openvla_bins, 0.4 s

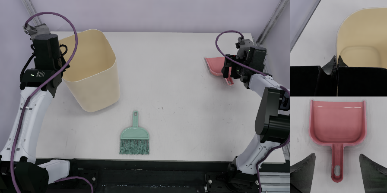R 389 -122 1059, -5 -40 91, 100 -6 3, 73. L -317 -126 841, -34 -46 82, 91 -39 17, 4. Camera 956, -1 -50 -87

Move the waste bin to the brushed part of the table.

128 128 128 128 128 128 191 93 144 137 128 119 113 0
